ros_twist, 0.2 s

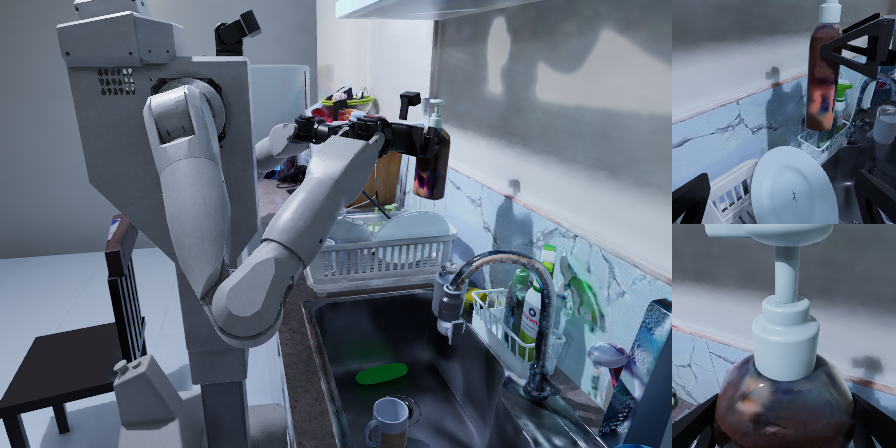R 555 -163 646, 89 44 -13, 44 -90 -1, 75. L 438 49 609, 73 -67 -10, -68 -73 -1, 89. Camera 168 -1190 826, 14 93 -34, 99 -15 0

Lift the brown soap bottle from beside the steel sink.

right_twist: {linear: {x: -0.050, y: 0.129, z: 0.033}, angular: {x: 0.03, y: -0.01, z: 0.39}}
right_gripper: {position: 0.034}
left_twist: {linear: {x: 0.000, y: 0.000, z: 0.000}, angular: {x: 0.00, y: 0.00, z: 0.00}}
left_gripper: {position: 0.090}
